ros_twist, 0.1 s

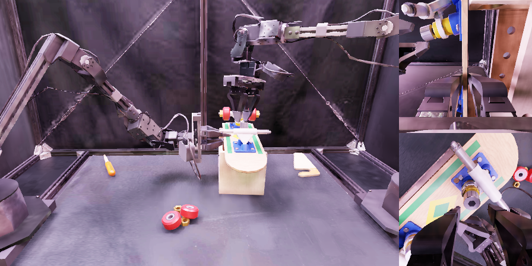R 204 -102 210, -25 3 -97, -70 69 20, 33. L 259 -70 132, -8 -100 1, 0 -1 -100, 7. Camera -467 43 409, 94 -4 -34, -4 -100 0

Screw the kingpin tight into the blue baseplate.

right_twist: {linear: {x: -0.005, y: -0.002, z: -0.012}, angular: {x: 0.00, y: 0.00, z: 0.00}}
right_gripper: {position: 0.034}
left_twist: {linear: {x: 0.000, y: 0.000, z: 0.000}, angular: {x: 0.00, y: 0.00, z: 0.00}}
left_gripper: {position: 0.000}
